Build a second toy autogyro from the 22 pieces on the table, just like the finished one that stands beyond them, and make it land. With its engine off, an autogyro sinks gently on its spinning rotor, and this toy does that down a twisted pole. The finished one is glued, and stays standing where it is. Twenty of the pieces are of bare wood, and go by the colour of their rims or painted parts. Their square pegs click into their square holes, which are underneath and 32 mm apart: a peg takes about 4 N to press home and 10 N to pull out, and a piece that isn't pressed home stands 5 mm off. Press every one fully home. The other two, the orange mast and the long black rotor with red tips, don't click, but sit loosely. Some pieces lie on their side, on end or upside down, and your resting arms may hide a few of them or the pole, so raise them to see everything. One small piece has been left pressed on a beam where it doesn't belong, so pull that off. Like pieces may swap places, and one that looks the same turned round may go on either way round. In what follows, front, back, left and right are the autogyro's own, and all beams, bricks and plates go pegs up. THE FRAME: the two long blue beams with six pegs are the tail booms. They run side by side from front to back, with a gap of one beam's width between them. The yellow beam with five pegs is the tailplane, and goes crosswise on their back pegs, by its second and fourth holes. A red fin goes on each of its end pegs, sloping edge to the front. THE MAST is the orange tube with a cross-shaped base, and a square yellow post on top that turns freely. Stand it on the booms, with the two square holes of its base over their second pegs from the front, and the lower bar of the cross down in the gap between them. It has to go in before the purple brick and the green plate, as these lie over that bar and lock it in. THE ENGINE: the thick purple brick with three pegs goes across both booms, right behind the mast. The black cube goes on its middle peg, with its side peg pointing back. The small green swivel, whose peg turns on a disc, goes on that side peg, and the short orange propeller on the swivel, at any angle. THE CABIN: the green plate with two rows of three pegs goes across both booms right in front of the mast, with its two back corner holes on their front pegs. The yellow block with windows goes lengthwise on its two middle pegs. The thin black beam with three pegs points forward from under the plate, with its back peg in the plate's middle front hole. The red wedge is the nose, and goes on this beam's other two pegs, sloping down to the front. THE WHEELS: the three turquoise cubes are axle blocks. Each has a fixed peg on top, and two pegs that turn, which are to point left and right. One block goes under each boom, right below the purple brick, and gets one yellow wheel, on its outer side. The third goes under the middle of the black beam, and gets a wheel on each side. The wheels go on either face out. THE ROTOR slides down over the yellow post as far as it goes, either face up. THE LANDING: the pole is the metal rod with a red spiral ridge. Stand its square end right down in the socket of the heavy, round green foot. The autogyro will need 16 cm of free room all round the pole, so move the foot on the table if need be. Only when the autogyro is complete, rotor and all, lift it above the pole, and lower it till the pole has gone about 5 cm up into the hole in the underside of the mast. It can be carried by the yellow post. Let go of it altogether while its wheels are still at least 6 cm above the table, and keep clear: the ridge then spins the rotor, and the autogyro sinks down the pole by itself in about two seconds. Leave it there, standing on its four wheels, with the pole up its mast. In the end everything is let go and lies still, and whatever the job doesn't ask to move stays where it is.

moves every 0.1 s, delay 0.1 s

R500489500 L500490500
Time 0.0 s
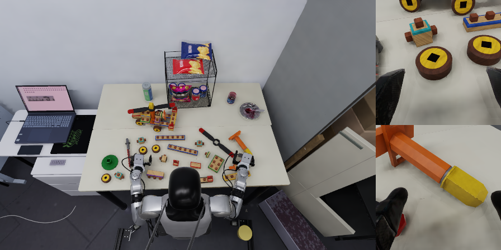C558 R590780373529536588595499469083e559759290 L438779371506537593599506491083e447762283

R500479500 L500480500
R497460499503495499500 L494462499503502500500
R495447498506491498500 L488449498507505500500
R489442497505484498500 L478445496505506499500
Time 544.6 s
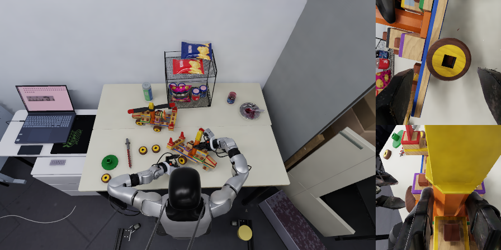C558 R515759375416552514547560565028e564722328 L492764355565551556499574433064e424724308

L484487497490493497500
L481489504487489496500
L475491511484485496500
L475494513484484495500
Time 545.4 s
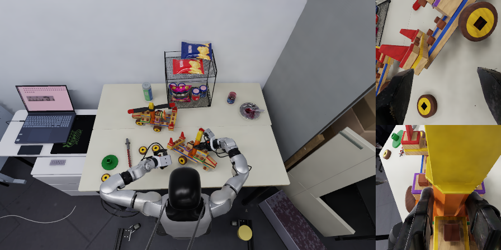C558 R515759375416552514547560565028e564722328 L477757360553563557526551418064e421714302

L474509520484482496500
L474511521484482497500
L475513522484482497500
L474513522484482497500
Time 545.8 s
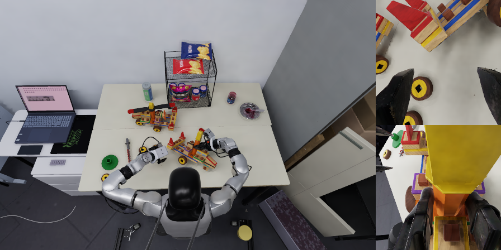C558 R515759375416552514547560565028e564722328 L470760366545572553544534417064e423715306

L473515522484482497500
L473517522484482497500
L473521521484481497500
L472523521484481497500
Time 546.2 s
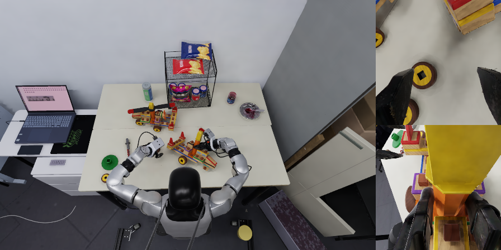C558 R515759375416552514547560565028e564722328 L463765374538580547560517422064e426718313

L472526520484481498500
L470528520485481498500
R500491500 L475519513490487500500
R500482500 L482508507496492501500
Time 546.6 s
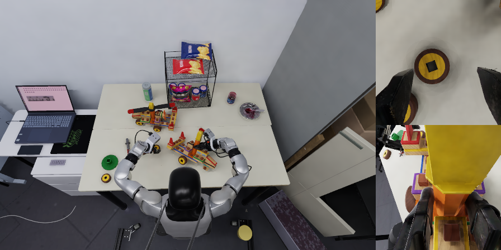C558 R515759375416552514547560565028e565722328 L456774380534586538575500434064e431722320

R501469503500503503490 L491500503499497501500
R501461505500507506490 L496499502
R500472504500505505490 L497499502
R500478505500507506490 L497499502
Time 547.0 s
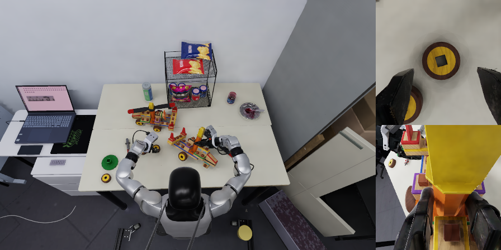C558 R517750376415549519549561562028e566719327 L454776381532587537578498437064e432723321

R502480508501510508490 L497499501
R504480510501513510490
R504482511501513511490
R503487512502513512490
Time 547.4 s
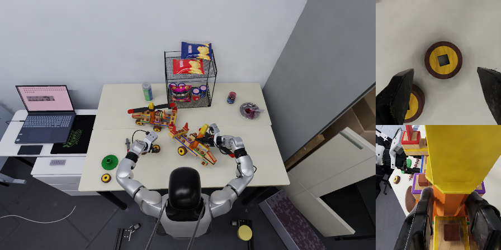C558 R518744379415542530552565556028e569719325 L453775381531587537578499437064e432722321

R503489513503513512490
R504493513503514511490e504524491
R504494514503514511490e501527491
R505498514504514512490
